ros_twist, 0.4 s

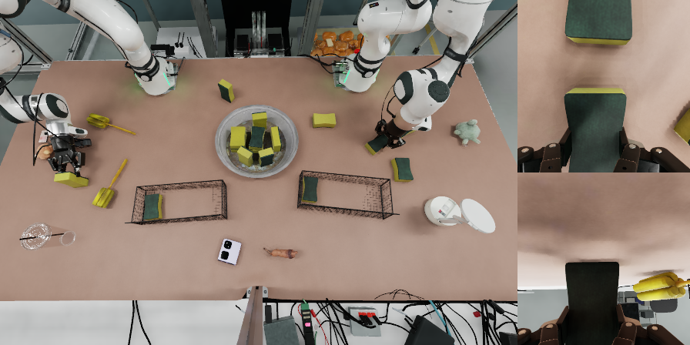R 527 -800 57, 91 22 -35, -23 97 1, 50. L 359 580 29, 0 0 -100, 85 52 0, 50. Camera 829 25 931, -34 -1 -94, 0 100 -1

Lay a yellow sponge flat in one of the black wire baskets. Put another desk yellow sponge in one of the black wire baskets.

right_twist: {linear: {x: 0.005, y: 0.062, z: 0.142}, angular: {x: -0.07, y: 0.19, z: 0.40}}
right_gripper: {position: 0.010}
left_twist: {linear: {x: 0.029, y: -0.049, z: 0.145}, angular: {x: 0.00, y: 0.00, z: -0.39}}
left_gripper: {position: 0.009}
